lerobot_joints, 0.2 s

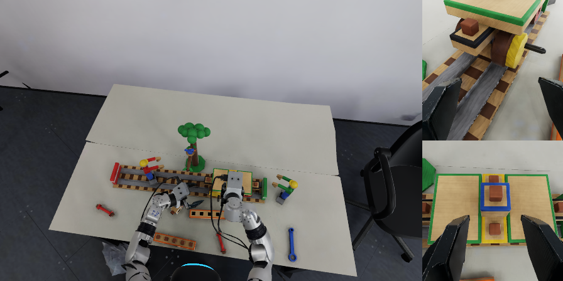R joints -66 -26 15 3 103 61 -85, 395 -85 135, 74 -2 -68, -2 -100 0, 45. L joints -48 32 -21 29 -22 12 -47, 379 46 50, 44 -82 -36, -88 -48 1, 70. Camera 49 -21 1073, 49 3 -87, 9 -100 1
{"right_j1.pos": -66.5, "right_j2.pos": -25.6, "right_j3.pos": 15.3, "right_j4.pos": 3.0, "right_j5.pos": 102.5, "right_j6.pos": 61.0, "right_j7.pos": -85.0, "right_grip.pos": 56, "left_j1.pos": -48.5, "left_j2.pos": 32.2, "left_j3.pos": -21.1, "left_j4.pos": 29.4, "left_j5.pos": -22.0, "left_j6.pos": 11.8, "left_j7.pos": -46.6, "left_grip.pos": 85}

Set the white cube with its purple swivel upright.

{"right_j1.pos": -66.4, "right_j2.pos": -25.6, "right_j3.pos": 15.3, "right_j4.pos": 2.9, "right_j5.pos": 102.6, "right_j6.pos": 61.0, "right_j7.pos": -85.0, "right_grip.pos": 56, "left_j1.pos": -47.8, "left_j2.pos": 33.9, "left_j3.pos": -21.2, "left_j4.pos": 23.0, "left_j5.pos": -22.7, "left_j6.pos": 19.9, "left_j7.pos": -43.4, "left_grip.pos": 63}
